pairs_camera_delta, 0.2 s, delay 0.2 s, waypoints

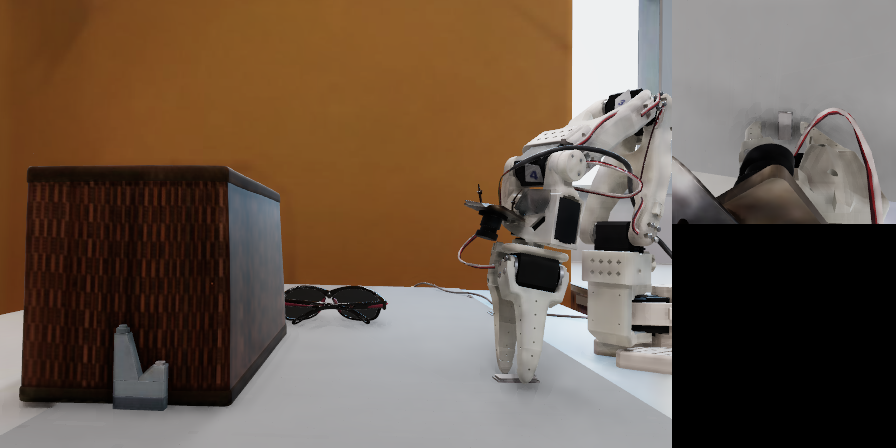R 138 106 449, -16 98 -9, -6 8 99, 37. Camera 112, 2 -100 1

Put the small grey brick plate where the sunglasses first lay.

position x=+1 y=+5 z=+1 rotation rx=-0.9 ry=+0.3 rz=+1.3 grip=-37
